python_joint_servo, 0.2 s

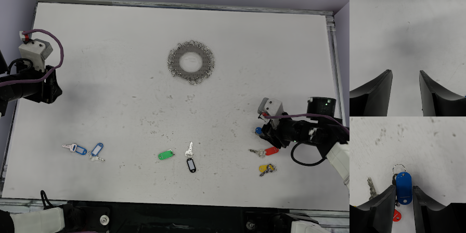R joints -6 87 49 -37 -33 -62, 284 -268 53, 27 53 -81, 87 -49 -3, 23. L joints 17 96 71 -36 19 28, 381 388 119, 54 -15 -83, -27 -96 0, 41. Camera 158 17 767, 22 0 -97, 4 -100 1
right.servo_j([-0.101, 1.523, 0.848, -0.651, -0.580, -1.081])
right.gripper.move(0.023)
left.servo_j([0.299, 1.676, 1.239, -0.625, 0.323, 0.481])
left.gripper.move(0.041)

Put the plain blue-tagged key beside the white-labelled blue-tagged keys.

right.servo_j([0.034, 1.464, 0.846, -0.564, -0.567, -0.891])
right.gripper.move(0.000)
left.gripper.move(0.042)
